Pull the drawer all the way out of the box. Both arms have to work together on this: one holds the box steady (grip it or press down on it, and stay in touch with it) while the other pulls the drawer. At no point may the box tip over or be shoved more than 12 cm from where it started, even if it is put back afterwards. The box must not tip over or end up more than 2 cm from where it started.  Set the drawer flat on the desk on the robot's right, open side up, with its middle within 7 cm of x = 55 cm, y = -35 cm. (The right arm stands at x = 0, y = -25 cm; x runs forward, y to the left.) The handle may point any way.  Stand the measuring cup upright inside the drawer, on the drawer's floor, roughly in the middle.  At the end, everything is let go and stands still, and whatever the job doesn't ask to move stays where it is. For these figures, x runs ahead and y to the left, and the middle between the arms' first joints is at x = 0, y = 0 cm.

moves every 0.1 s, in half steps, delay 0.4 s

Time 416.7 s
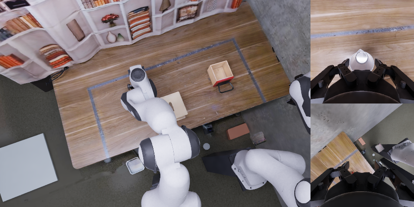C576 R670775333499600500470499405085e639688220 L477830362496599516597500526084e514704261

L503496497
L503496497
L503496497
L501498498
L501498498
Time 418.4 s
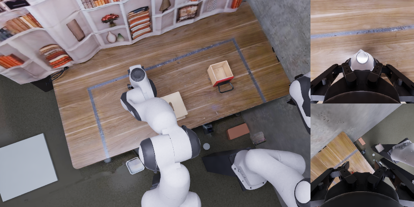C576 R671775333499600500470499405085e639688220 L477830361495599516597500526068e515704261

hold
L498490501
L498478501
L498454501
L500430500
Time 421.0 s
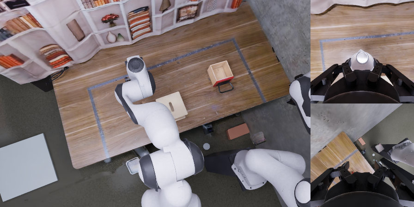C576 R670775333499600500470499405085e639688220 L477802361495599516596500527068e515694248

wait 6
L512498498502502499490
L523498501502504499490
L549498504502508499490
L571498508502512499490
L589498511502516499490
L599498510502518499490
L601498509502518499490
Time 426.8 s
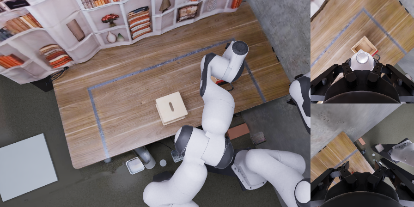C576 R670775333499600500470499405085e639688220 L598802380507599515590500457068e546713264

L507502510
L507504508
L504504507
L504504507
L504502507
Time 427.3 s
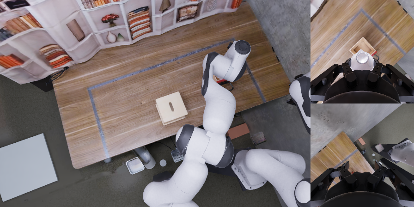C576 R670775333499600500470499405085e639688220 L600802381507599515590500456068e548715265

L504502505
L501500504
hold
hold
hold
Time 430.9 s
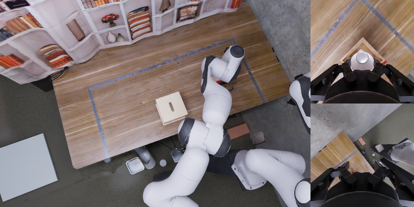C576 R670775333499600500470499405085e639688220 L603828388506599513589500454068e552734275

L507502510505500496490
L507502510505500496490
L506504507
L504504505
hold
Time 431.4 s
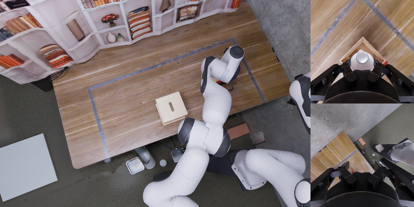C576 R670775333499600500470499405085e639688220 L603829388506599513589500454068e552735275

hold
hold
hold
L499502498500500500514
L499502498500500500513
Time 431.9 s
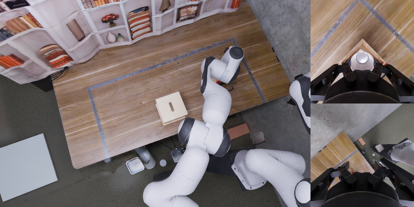C576 R670775333499600500470499405085e639688220 L604830389508599515589500454068e552735275

L499502498500500500513
L499500498500500500506
hold
L499496498
L499496498
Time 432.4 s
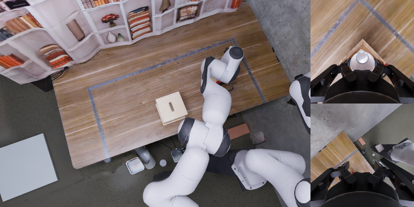C576 R670775333499600500470499405085e639688220 L604830389508599515589500454078e552735275

L499496498
L499496498
L499496498
L499496498
L499482498
L499470498
L499442496
L498420494
L489400476
L478388456
L470410442495500504500
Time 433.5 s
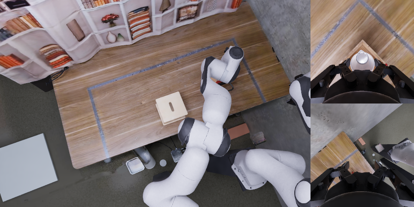C576 R670775333499600500470499405085e639688220 L605828390508598516589500454080e551734275

L466438435493500504500
L466466435493500504500
L469484440493500504500
L474492449495500504500
L481496464
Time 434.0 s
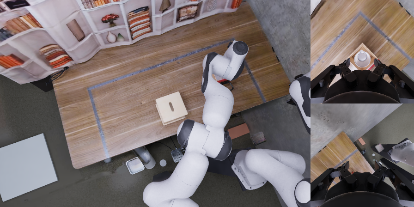C576 R670775333499600500470499405085e639688220 L604811388510598518589500454080e550725271

L483494472
L486494475
L486492475
L486490475
L487490479
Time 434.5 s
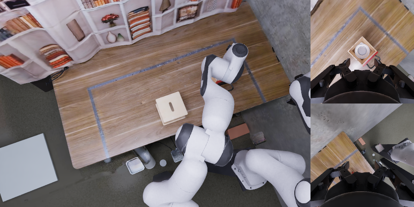C576 R670775333499600500470499405085e639688220 L600808381508598515589500454080e547716266

L488492483
L492494488
L493498492
L494500493
L494500495
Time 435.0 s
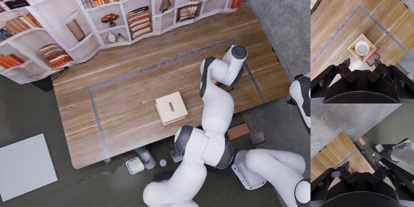C576 R670775333499600500470499405085e639688220 L599806378508598515589500454080e546713264

L496498495
L497498497
hold
hold
hold
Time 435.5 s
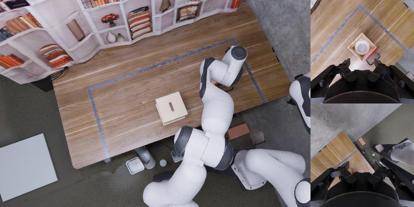C576 R670775333499600500470499405085e639688220 L598806377508599515589500454080e546712263

hold
hold
hold
hold
hold
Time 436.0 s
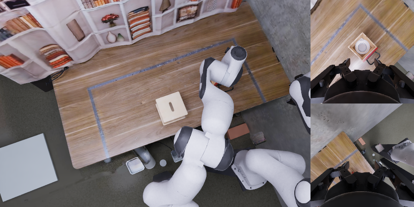C576 R670775333499600500470499405085e639688220 L598806376508599515589500454080e546711262

hold
hold
hold
hold
hold
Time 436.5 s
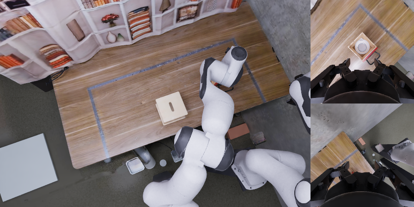C576 R670775333499600500470499405085e639688220 L598806376508599515589500454080e546711262

hold
hold
hold
hold
hold
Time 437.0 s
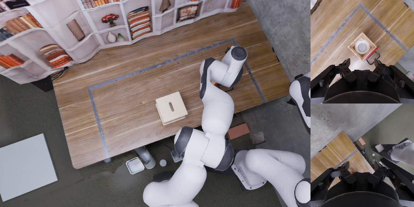C576 R670775333499600500470499405085e639688220 L598806376508599515589500454080e546711262

hold
hold
hold
hold
hold
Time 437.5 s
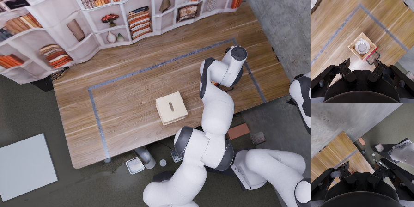C576 R670775333499600500470499405085e639688220 L598806376508599515589500454080e546711262

done
